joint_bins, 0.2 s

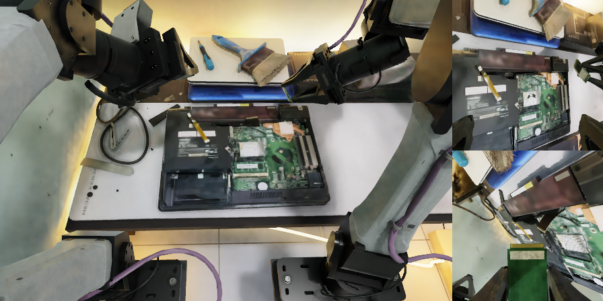R joints -14 107 74 -66 -51 15, 330 -128 133, 9 77 -63, -52 -50 -69, 29. L joints -2 64 55 -48 29 -18, 274 90 220, 47 -50 -72, -3 -83 56, 77. Camera -82 16 563, 54 -2 -84, -2 -100 1

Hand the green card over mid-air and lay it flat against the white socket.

133 131 128 128 117 155 71 133 128 101 168 153 112 214
